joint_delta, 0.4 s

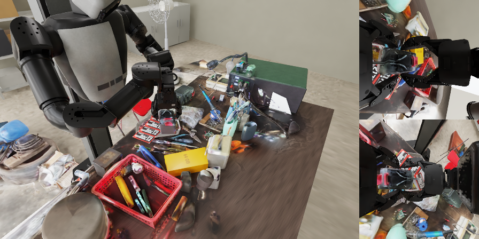R joints -57 -17 76 -113 16 48 87, 293 103 140, -24 29 -93, 76 64 0, 76. L joints 35 44 -2 -150 23 47 -14, 294 104 116, 51 -60 -62, -76 -64 0, 92. Camera 762 -529 733, -42 67 -61, 84 54 1

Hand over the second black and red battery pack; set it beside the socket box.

R500500500500500500500458 L496501491504495497503453
